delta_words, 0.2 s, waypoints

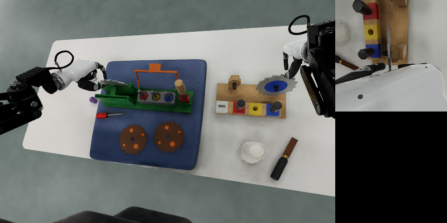R 234 592 258, -20 96 -21, 16 25 96, 20, tips -36 127 219, -31 163 205, -40 120 159, -60 125 150, -80 130 142. L -351 589 280, 49 87 -7, 14 0 99, 22, tips 36 126 222, 32 165 207, 41 123 159, 61 128 151, 82 135 145. Camera 745, -20 95 25, 98 20 0

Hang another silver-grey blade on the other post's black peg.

R right 1 up 5 away 2 tipaway 0 open 6 L right 2 away 2 tipaway 0 open 4t500501500i500500500
